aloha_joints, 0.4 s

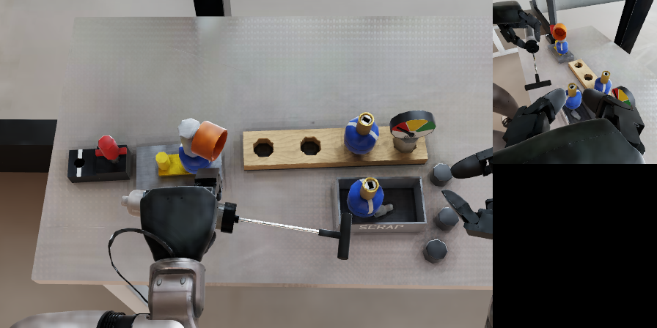R joints 1 -22 -26 -33 -17 50 36, 269 -219 185, 39 82 -42, 90 -43 0, 20, tips -11 69 128, -11 97 125, -47 42 59. L joints -27 34 -80 -37 54 92 8, 254 69 117, 34 -17 -92, 92 -15 37, 34, tips 7 63 125, 9 105 132, 45 42 56. Camera 8 -4 865, 39 4 -92, 2 -100 -3
[-0.472, 0.590, -1.396, -0.645, 0.939, 1.601, 0.131, 0.35, 0.007, 0.063, 0.125, 0.009, 0.105, 0.132, 0.045, 0.042, 0.056, 0.022, -0.377, -0.462, -0.574, -0.293, 0.879, 0.625, 0.21, -0.011, 0.069, 0.128, -0.011, 0.097, 0.125, -0.047, 0.042, 0.059]

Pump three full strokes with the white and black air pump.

[-0.572, 0.311, -1.339, -0.395, 1.205, 1.604, -0.191, 0.15, 0.007, 0.063, 0.125, 0.009, 0.105, 0.132, 0.045, 0.042, 0.056, 0.022, -0.377, -0.462, -0.574, -0.293, 0.879, 0.625, 0.26, -0.011, 0.069, 0.128, -0.011, 0.097, 0.125, -0.047, 0.042, 0.059]
